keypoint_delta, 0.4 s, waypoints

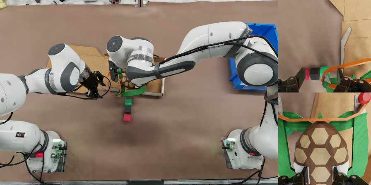R -17 910 438, 22 97 7, -19 -2 98, 47. L -196 896 349, 34 94 -9, 18 3 98, 63. Camera 1036, 0 93 36, 100 0 0

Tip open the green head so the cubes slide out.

R510504557486499521513502442 L492498497497499515503503505
